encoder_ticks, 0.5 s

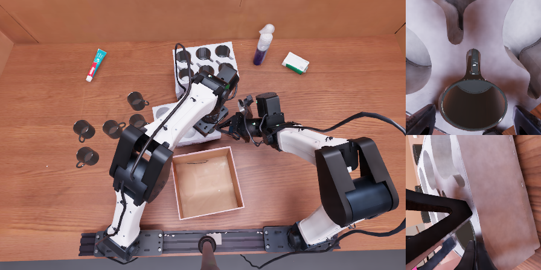R joints 15 105 48 6 -49 44, 344 -33 67, 21 83 -52, -10 -51 -85, 0. L joints -35 127 105 -68 0 -81, 352 4 73, 2 0 -100, 72 -69 1, 62. Camera 64 30 795, 33 -1 -94, -2 -100 0
2214,3248,2593,2111,1492,2550,0,1651,3490,3248,1272,2046,1122,62

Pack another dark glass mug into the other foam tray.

2216,3253,2582,2097,1504,2552,0,1772,3307,3058,1331,2041,1282,62
